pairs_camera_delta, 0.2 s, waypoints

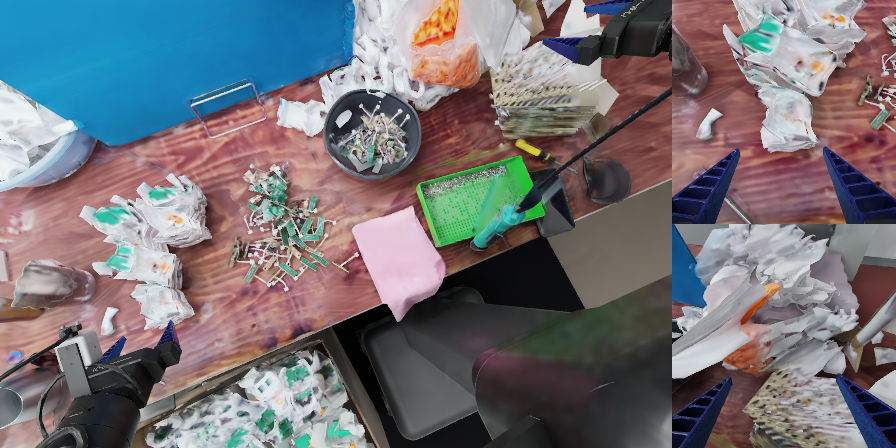R 403 -345 551, -52 -51 69, 78 -61 13, 103. L -339 194 570, -20 -44 87, 95 -31 6, 86. Camera 713, 0 -20 -98

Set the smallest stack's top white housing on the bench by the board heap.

L: position x=+0 y=-6 z=+9 rotation rx=+0.1 ry=-0.3 rz=-0.9 grip=-1
